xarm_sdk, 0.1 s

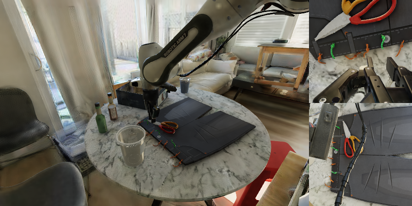R 620 156 112, 0 -1 -100, -97 24 0, 28. Camera 112 516 515, 72 -53 -45, -61 -79 -3
arm.set_servo_cartesian([619.7, 155.8, 111.9, -179.9, -0.4, -104.1])
arm.set_gripper_position(273)

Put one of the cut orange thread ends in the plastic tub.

arm.set_servo_cartesian([634.4, 159.7, 71.6, -180.2, -0.1, -106.6])
arm.set_gripper_position(274)
